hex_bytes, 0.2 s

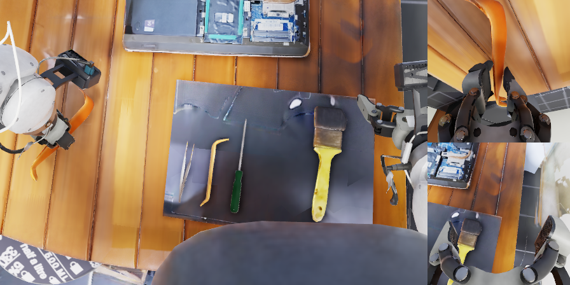R 293 802 275, -7 56 83, 99 -3 10, 121. L -264 887 223, -1 100 0, 80 0 -60, 14. Camera 953, 0 97 23, 100 0 0

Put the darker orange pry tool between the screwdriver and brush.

8008008008008008000008097FB7F2800800800FFF
